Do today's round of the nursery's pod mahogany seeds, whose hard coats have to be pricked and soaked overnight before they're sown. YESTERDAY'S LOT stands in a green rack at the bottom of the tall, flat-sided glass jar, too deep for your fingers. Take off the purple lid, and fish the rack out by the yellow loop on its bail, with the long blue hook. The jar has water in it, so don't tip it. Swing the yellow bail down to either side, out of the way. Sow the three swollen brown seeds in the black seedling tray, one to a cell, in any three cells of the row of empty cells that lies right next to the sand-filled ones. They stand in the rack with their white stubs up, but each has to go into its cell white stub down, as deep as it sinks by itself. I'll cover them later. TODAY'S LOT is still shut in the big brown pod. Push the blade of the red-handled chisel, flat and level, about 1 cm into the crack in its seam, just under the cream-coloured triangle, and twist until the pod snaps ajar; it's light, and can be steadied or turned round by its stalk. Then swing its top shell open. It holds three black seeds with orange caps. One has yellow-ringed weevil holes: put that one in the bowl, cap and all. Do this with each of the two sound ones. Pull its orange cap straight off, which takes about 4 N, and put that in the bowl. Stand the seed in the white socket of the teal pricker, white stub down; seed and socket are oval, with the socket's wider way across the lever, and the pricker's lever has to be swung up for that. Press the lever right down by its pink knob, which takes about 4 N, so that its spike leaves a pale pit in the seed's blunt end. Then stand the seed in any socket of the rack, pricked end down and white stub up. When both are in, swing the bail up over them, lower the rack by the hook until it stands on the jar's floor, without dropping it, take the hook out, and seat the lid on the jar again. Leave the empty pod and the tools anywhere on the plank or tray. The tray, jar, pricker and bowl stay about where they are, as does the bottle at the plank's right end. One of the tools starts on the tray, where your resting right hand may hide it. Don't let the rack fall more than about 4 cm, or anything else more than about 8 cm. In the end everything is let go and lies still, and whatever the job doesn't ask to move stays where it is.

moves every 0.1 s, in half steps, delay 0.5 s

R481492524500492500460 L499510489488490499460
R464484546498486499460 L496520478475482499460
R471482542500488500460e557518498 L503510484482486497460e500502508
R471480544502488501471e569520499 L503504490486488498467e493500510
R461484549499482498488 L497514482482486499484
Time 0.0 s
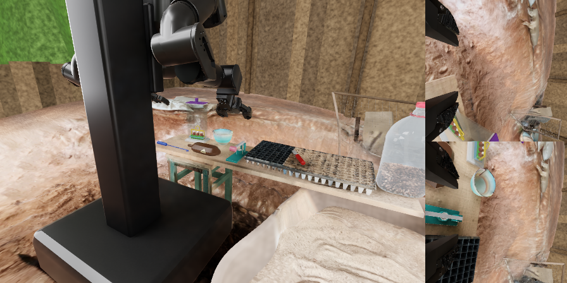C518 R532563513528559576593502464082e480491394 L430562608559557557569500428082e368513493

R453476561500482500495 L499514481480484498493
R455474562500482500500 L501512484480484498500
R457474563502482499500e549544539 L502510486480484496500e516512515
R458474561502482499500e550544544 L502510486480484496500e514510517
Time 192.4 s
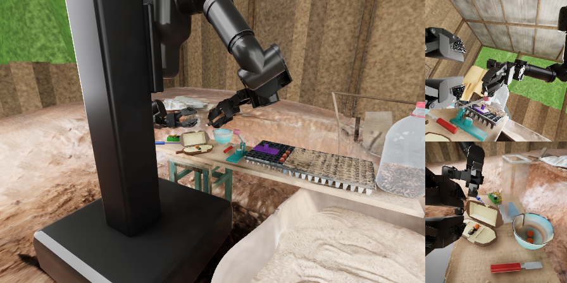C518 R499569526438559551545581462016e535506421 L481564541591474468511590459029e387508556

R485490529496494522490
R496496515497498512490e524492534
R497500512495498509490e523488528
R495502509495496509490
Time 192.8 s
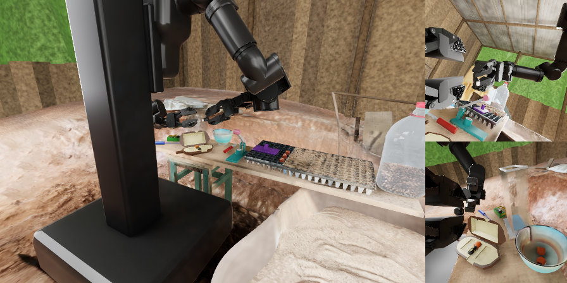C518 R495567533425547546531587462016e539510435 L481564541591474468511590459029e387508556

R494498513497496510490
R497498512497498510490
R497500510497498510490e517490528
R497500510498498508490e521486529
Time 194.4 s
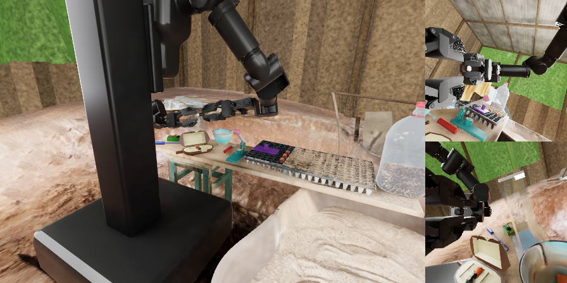C518 R489563541413529540512591460016e544509454 L481564541591474469511590459029e386509555

hold
L515494492500498500500
L529490486502494501500
L533484487
L527488491
Re515490500 L515492498
Re515490500 L506494500
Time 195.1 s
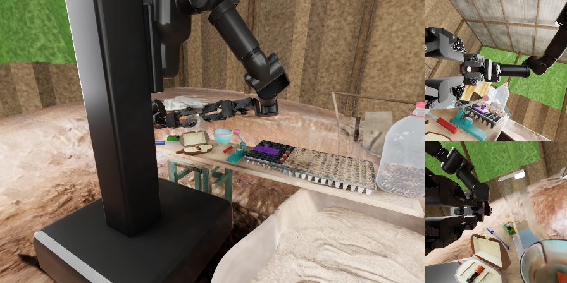C518 R489564541413529540512591459016e545509454 L482564541591475468511590459029e386509554

L501498502498500499471
L501498502498500499471
L501498502500498500478
L502498501500500500485
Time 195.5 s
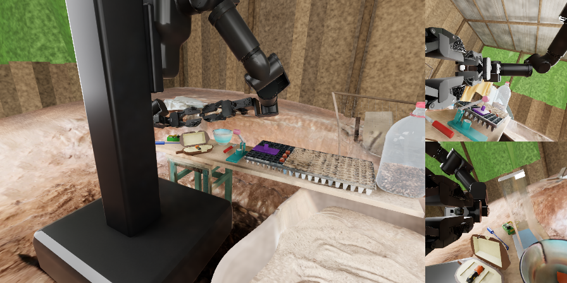C518 R490564541413529540511591459016e545509454 L487563538592475470511591460029e385509553

R498498499499500502515e515488500 L502498501500500500485
R498498499500500500515e516486501 L502498501500500500485
R498500499500500500513
R504502501500500500506
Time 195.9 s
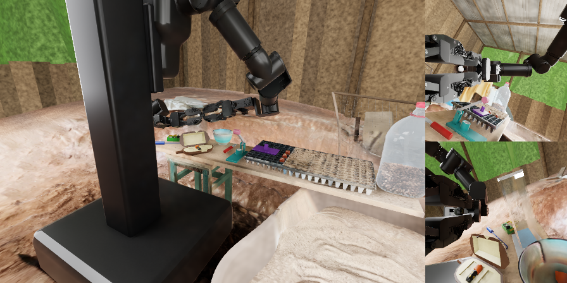C518 R490564541413530540512591459016e546508454 L487562538592475470511591459016e385510553

R526498491499498496500 L483512516490494512490
R543490481500494492500 L466522530483490522490
R528506481504486480493 L451530534480488527490
R503520490506480471493 L453528532477488529490
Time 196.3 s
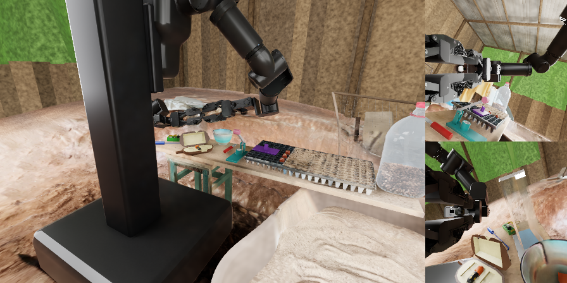C518 R489563541413529539512591459026e548507454 L488562538592475470511591459016e385509553

R487520494507476469494e520480518 L453526532477488529490
R487522494507476469500e521478523 L453526534477488529490
R490526493505474468500 L453526532477488529490
R486526492505474468500 L453526532478488527490
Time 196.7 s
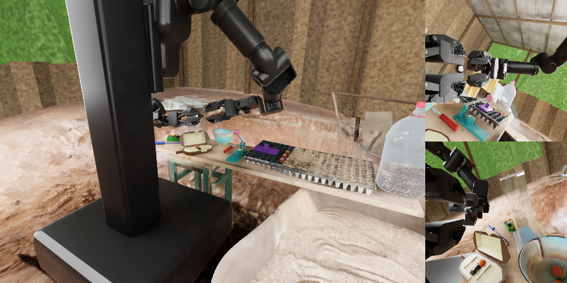C518 R494564538413534536518590460029e550504454 L484565542596483477504588453016e380508553

R485524494507476469500 L451526532478490527490
R484522491506476471500 L452528530477490529490
R484524491504476470500 L454526530477488529490
R483522493504474470500 L452526530477488529490e458470494
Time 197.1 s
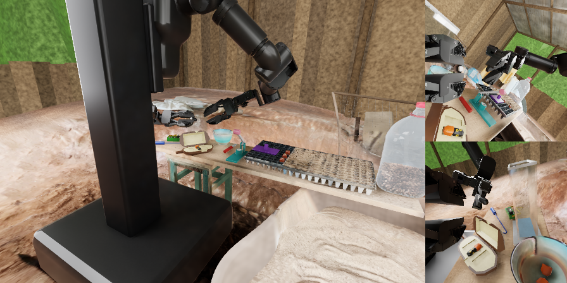C518 R493569537418552524544584468023e553502458 L476571549599501487491579439016e370503554

R484524491506474471500e501492532 L452528530477488529490e462470495
R484524491506474471500e501490532 L453526534480486527490
R484526489505474468500 L455524533480488527490
R482524491504474470500 L454526530477490529490
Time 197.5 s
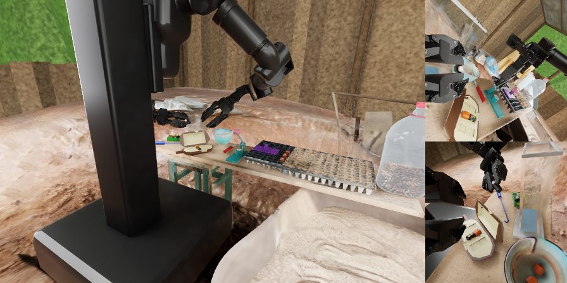C518 R491575535431572512570570483023e553501463 L466577558598521494482563424016e361496554

R484524489504474470500 L455524535478488527490
R487526488505474468500 L455524535480488527490
R483526487504476470500 L453524532479488529490
R483528487504476470500 L455524533480488527490
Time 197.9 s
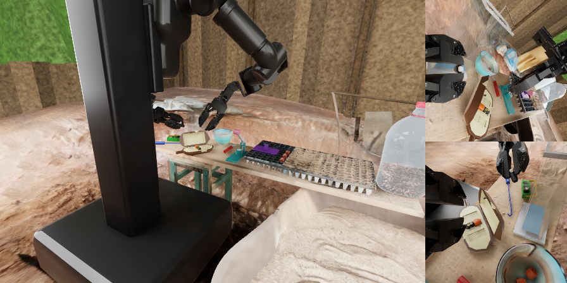C518 R489581534449586504586551499023e551501470 L457583564591540497477545414016e355489554

R489518488501484484500e494494527 L475512522489494516490
R489514488500486485500e496490528 L478510519490494514490
R500518492502486480500 L474512519487492517490
R489518487501484484500 L472514525489492518490
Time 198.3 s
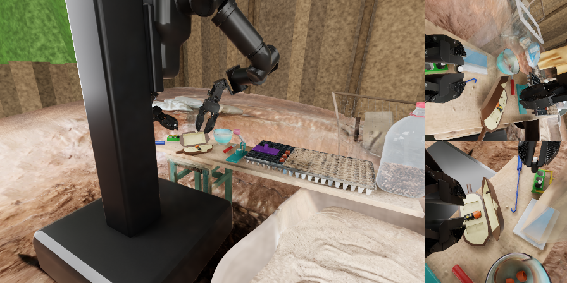C518 R487585533467594500593533514023e548502476 L449588570583556497477528407016e352484556

R495512488499490489500 L485506515493496508490
R498512491501494490500 L488504511494498507490
R498512491501494490500 L484506512493498508490
R495512490498492491500 L485506516495496509490
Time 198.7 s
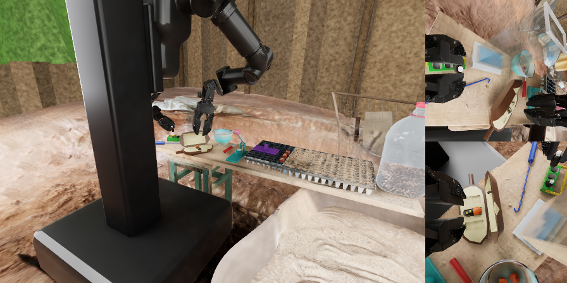C518 R485589532484599500595515528023e544503482 L442592575573568494480513403016e350480557

R497512489498492493500e497492518 L485506515495496509490
R501512490500494492500e500490515 L487506509494496507490
R502510492500494492500 L487504511494496507490
R495510490500494494500 L485506510496498507490
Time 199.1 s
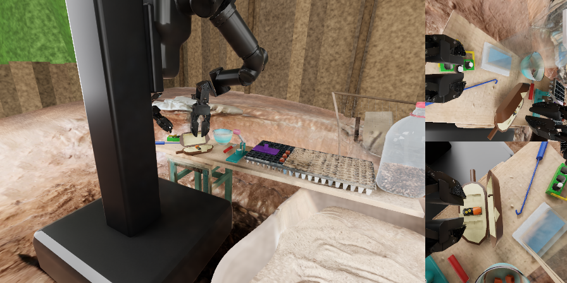C518 R484591532491600501594508533023e541503485 L440594577569572492482507402016e350479558

R498508491499496496500 L491504510
R503506490 L494502507
R504504493 L497500503
R504504493
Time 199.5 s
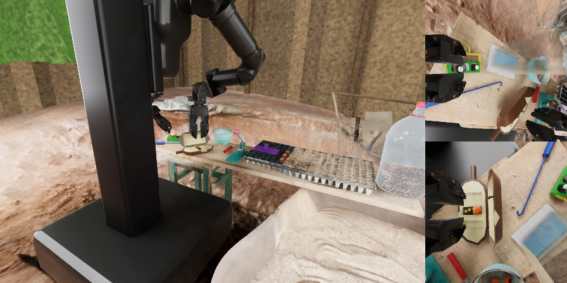C518 R483593531498600501592501539023e539503488 L437595579565575490484501401016e351479558

R502504492
R502504492
R502502494
hold
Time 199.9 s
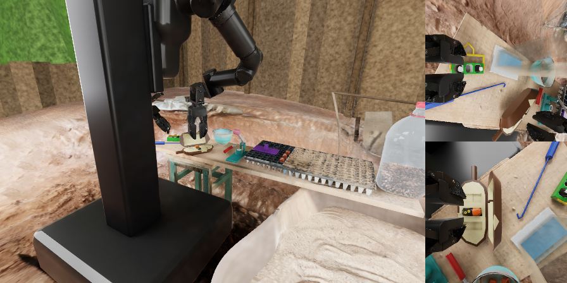C518 R483593531500600501592500540023e538503489 L436596580564576490485500401016e351478559

hold
hold
hold
R502530499 L506518500499496502490
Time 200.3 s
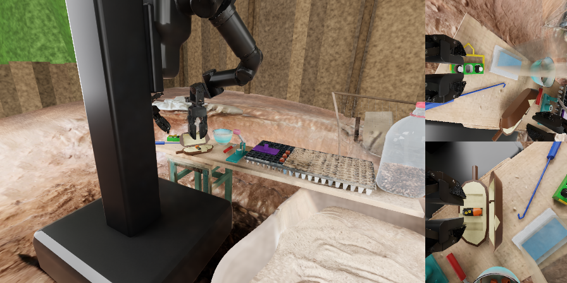C518 R483594530500600501591500540023e538503489 L436595580564576490485500401016e351478559

R504558495 L515534498499494502490
R503554490 L516534496
R496538491 L506530493
R497528497 L499528496
R497526495 L500528494
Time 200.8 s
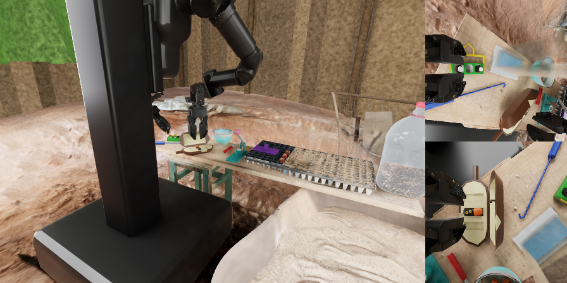C518 R483595530500600501591500540023e538503489 L436596581564577491485500401016e351479559

R497516497 L500518494498500499514
R497506497 L498508493498500499511
L499502496500500500509
L501502496
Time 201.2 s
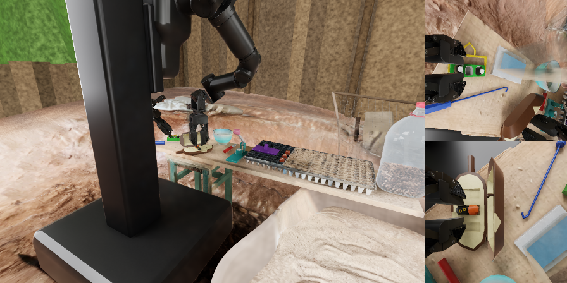C518 R484604530500600501592500540023e536505488 L438602581563577492488500401016e354483559

R498502499500500500477 L494474498498498501500
R498502499500500500477 L487444501498496501500
R498500499500500500485 L493454510493484508517
R498500499500500500485 L504480514489472516517
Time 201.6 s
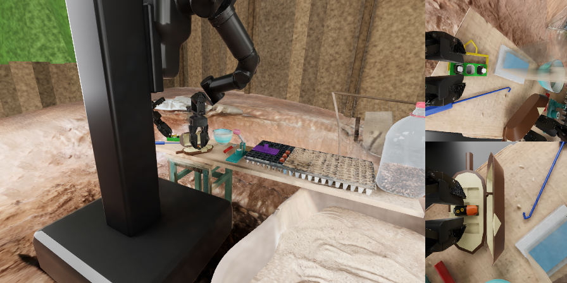C518 R484606530500600501592500540023e536505488 L437604581564577492488500401024e355485558

R498486499500500500485 L514490508487470517513
R498470499 L514492510487468517505
R505452504 L513496514487468517500
R514442508 L518496511487470515500
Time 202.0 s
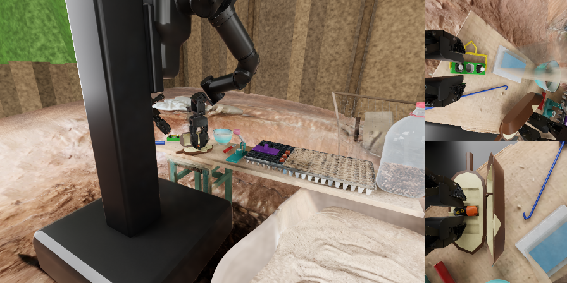C518 R484606530500600501592500540016e536505488 L435598581561579493494496400028e352480559

R537454529506496502490 L518494511490472514500
R555470541510496503490 L516496509490476514500
R560478538508498500490 L512496508491480510500
R553480538506496502490 L512496510491482508500e515518500
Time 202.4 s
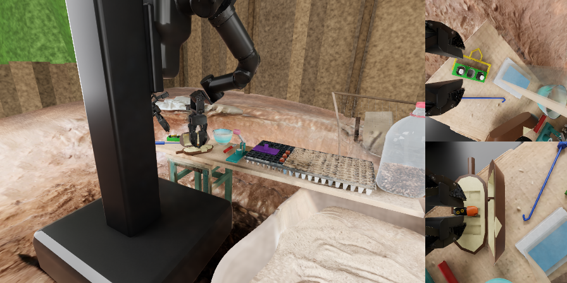C518 R483601528500600500592500540016e537504488 L436598583550586498519487403041e353478560

R556480545507496504490e537458511 L505500510493480510500e516520501
R565476550510498503490e540454507 L510500507491478510500
R544484534506498500490 L506500502494488507500
R534484535506496502490 L508498509496488507500
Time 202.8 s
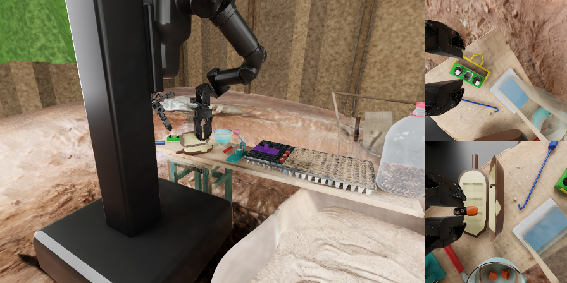C518 R492594534498600504591500542016e543500488 L439597585542591500538482409041e356480562

R539484545505496504490 L506500508493482510500
R556478558508498500490 L510498509491480510500
R537484538506498500490 L508498509494488507500
R533484539506498502490 L506500508496486507500
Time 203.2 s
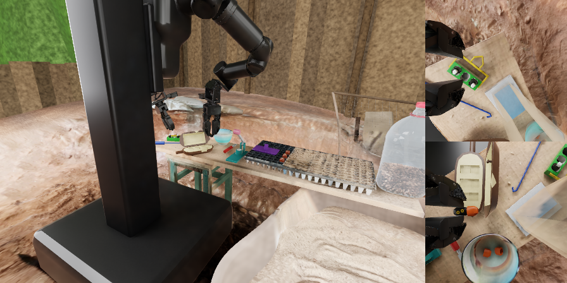C518 R501591542496600508590500544016e549494489 L439597586536593499549480415041e359483563

R536484550506498502490 L506500508493482510500
R548478564508498500490 L508500507490480512500
R530484540506498502490 L508498509496486507500
R523504536506498502490 L508498509493482508500
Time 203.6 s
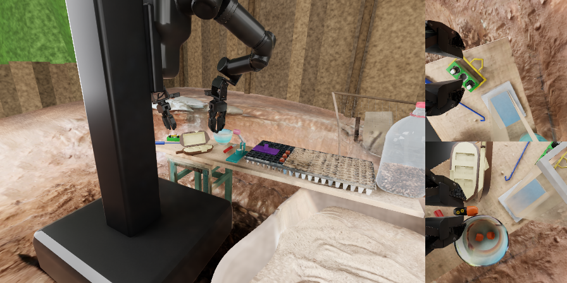C518 R509588551493599513589500546016e552488491 L440597587530596498561480423041e363486565

R526522541 L507500510487472515500
R522540531 L513500512485468516500
R508552515 L515498513487468517500
R502562501 L511500512487468517500
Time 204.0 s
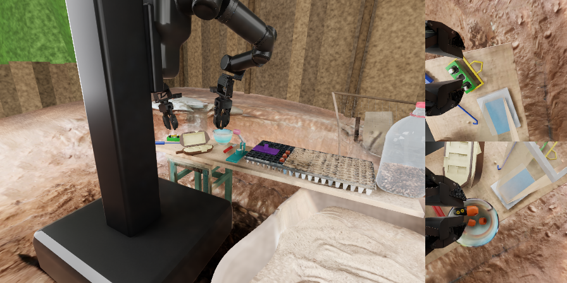C518 R515585560491598517588500548016e553484494 L441597588523597497571481432041e368488566

R501564498 L514500510487468517500
R502536499500500500514 L511500513487468517500e548524499
R503512497500500500512 L515498513487468517500e548522499
R504500499500500500510 L514500508485466516500
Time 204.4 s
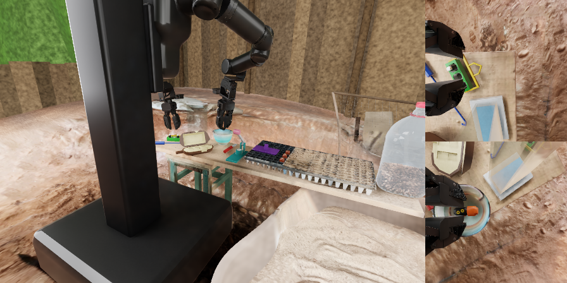C518 R518591566490598519587500549016e551484496 L441597590513599492584485448041e374491567

L512500508485466516500
R504476499 L508500509493482510500
R505456497 L505500506
R503448503
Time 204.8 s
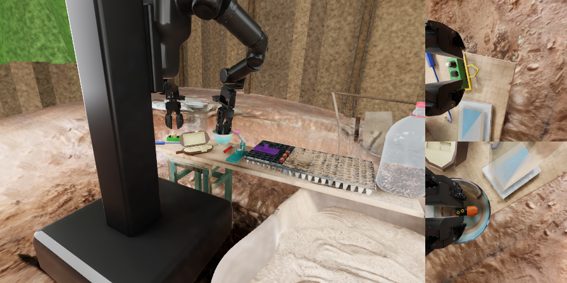C518 R517600566490598518587500549020e547488497 L443597592503599484595493470041e383495568

R501468504e511496491
R501476502e507500490
R501478496
R501476498
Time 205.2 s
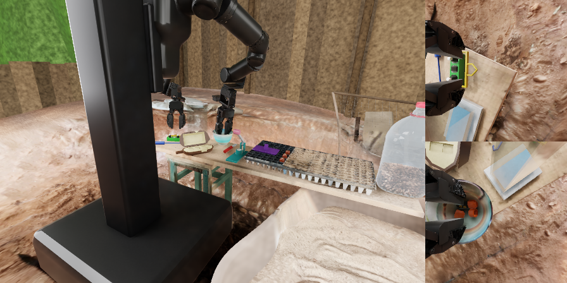C518 R517598565490598517587500549027e548487497 L444597593497597477599500487041e390497568

R502478501
R501480502
R504482501
R504482501
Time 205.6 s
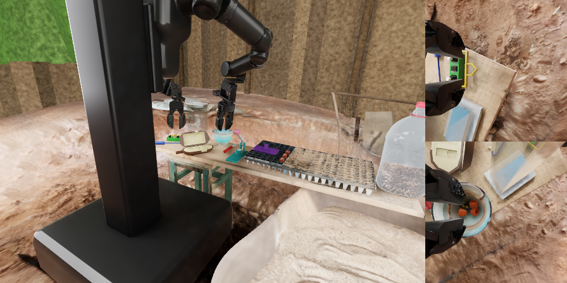C518 R518592566490598518587500549027e551485495 L444597594497597477599500487041e390497568

R504482501
R504486501
R503492503
R501496502
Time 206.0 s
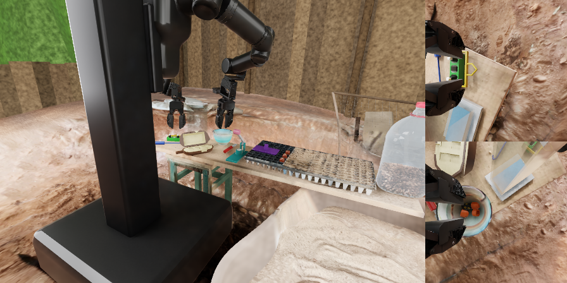C518 R518588565490598518587500549027e552484495 L444597593497597477599500487041e391497568

hold
hold
hold
R499490475509498505533 L501522496498502499500
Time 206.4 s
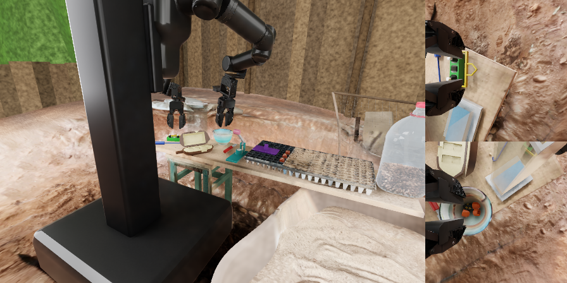C518 R518586565490598518587500549027e553483494 L444597594497597477599500487041e391497568

R497482447516496509533 L500544494498504499500
R494482426517496513526 L498542491
R482478426519494514511 L498528493
R487480436518496511500 L499518496498502499500
R483482435515494513500 L500520494
R485482429517494513500 L501522496
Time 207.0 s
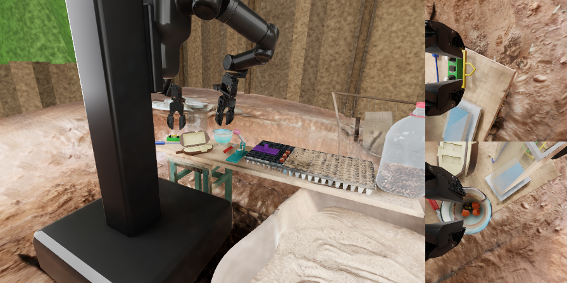C518 R519584561488596524587499549049e558483486 L444602593497597476599500486041e393498568

R488484432516496511500e514484400 L500520494
R485486429515496513500 L501508496
R483480430517496513500
R489484430514496510500
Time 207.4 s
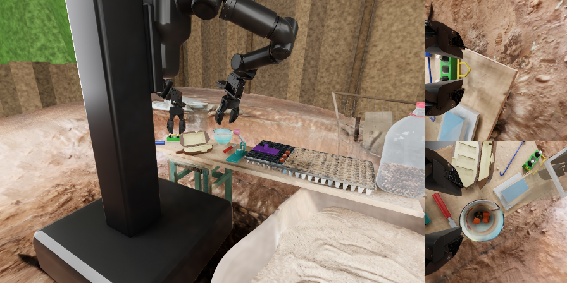C518 R518579550480592535586499552060e566481467 L444606592497597476599500485041e397498568

R485484431513496512500
R487482430515496513500
R494494450508498509500 L500500500500500500460
R492502477 L500500500500500500460
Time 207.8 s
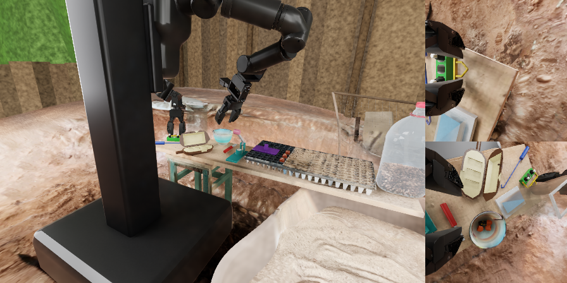C518 R517575537472584546584499554060e569476448 L444609591496597476599500484041e400499568

R494500498 L500500500500500500467
L500500500500500500470
L500496500513500498470
L500490500526500495470
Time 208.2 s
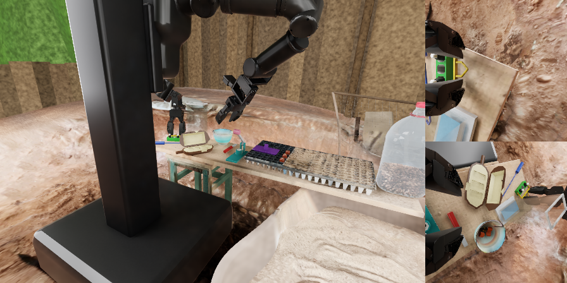C518 R516572524465577554583499556060e569468432 L444609591496597476599500484033e400499568

L494490492528500496490
L494490492528500496490
L496490493529500494490
L494490492528500496490
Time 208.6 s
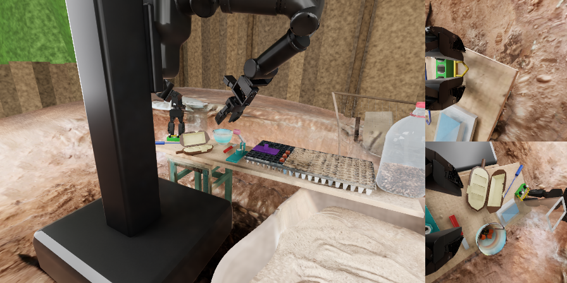C518 R515571524464576554583499556060e569467431 L445609592497598480599500485031e396499567

L495492490528500496490
L495492488528502496490e455510460
L493492488528502496490e460512459
L493492488528500496490
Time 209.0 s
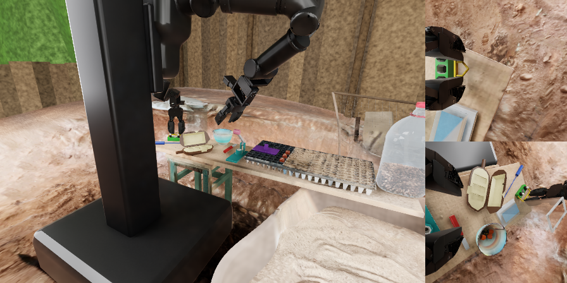C518 R515572524464576554583499556060e569467431 L445606592500600499599499485031e381501562

L493494488528500496490
L494494486528500496490
L494494484528500498490
L494496484526500497490
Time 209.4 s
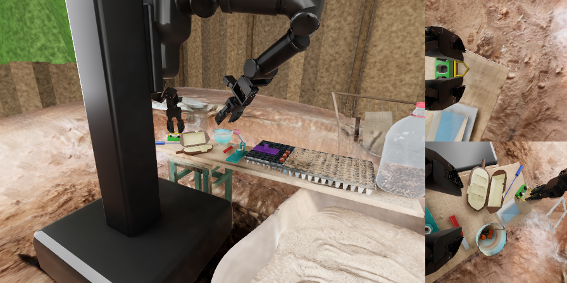C518 R515572524464576554583499556060e569467431 L445604591504597523599499484031e370502555

L496496484526500495490
L497496482528500496490
L498498479528500496490
L497498480526500495490
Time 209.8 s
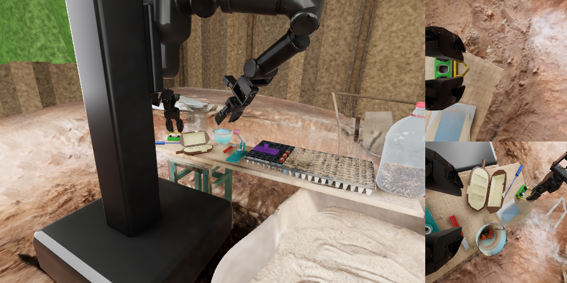C518 R515572524464576554583499556060e569467431 L444601591507590544599500485031e365504548

L495500482526500497490
L495500482528500498490
L495500482528502496490
L495502482528502496490
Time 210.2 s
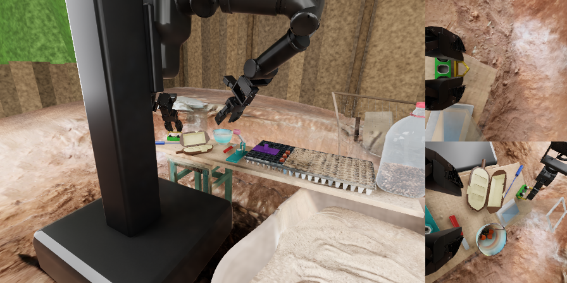C518 R515572524464576554583499556060e569467431 L444599589510578562599499485031e364507541

L495502482528500498490e520528445
L495502480528500498490e527528443
L493502481528498496490
L494504486528498496490
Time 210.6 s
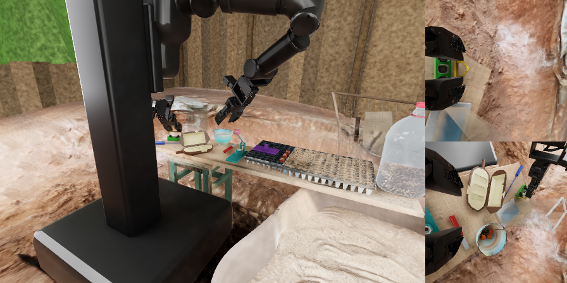C518 R515572524464576554583499556060e569467431 L444598587513563577599499484031e366511533

L494504484528500498490
L494504484528500498490
L495506488517500499490
L497506495
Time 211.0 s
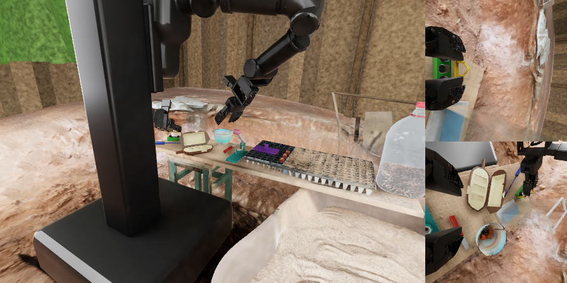C518 R515572524464576554583499556060e569467431 L443597584515544589599499484031e371517523

L496504501
L496504501
L496504499
L498504499
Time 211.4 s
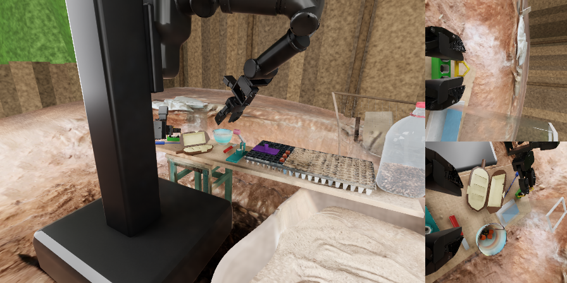C518 R515572524464576554583499556060e569467431 L443597582516527595599499484031e379521517

L498504499
L496504499
L496504499
L498504499
L498504499
L496504499
L496504499499500502514
L496504499499500502512
L493488475498500501510
L492468450
L496474457
L493490473488494490493
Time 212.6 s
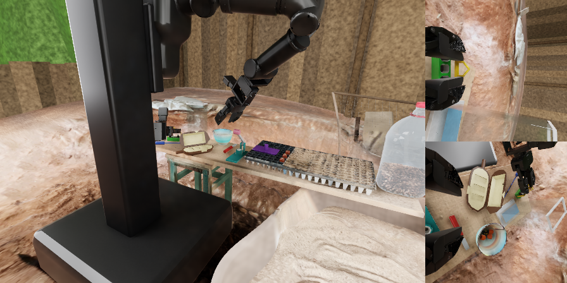C518 R515572524464576554583499556060e569467431 L443597582516527595599499484031e381521516

L486494483480484482493
L485498485476482476494e475490480
L486502492474482476500e474488482
L481502494473480478500
